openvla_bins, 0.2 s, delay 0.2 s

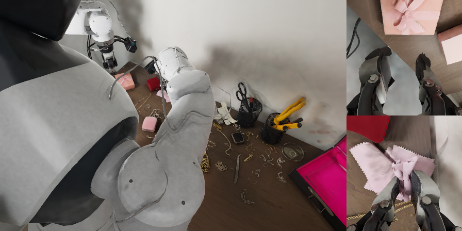R 0 -122 1100, 1 23 97, 69 -71 16, 16. L -266 -199 1085, 0 59 80, 37 75 -55, 33. Camera 846, 0 -59 -80

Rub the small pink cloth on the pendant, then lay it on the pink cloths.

128 128 128 128 128 129 2 128 128 127 128 128 128 72
